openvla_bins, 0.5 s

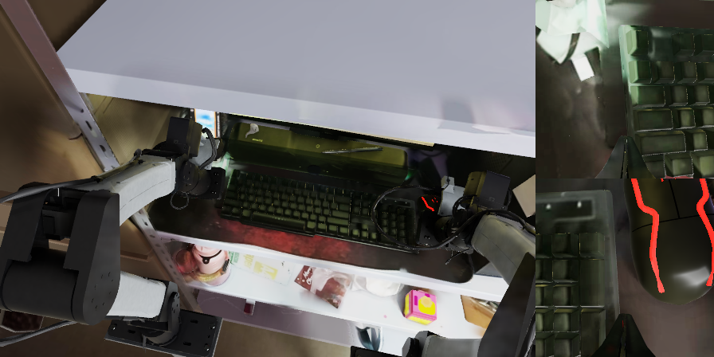R 349 115 744, 4 15 99, 98 21 -7, 0. L -122 20 791, 25 15 96, 96 8 -26, 0. Camera 718, 1 -59 -80

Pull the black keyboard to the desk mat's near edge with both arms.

129 135 137 128 128 128 0 126 137 141 129 128 127 0
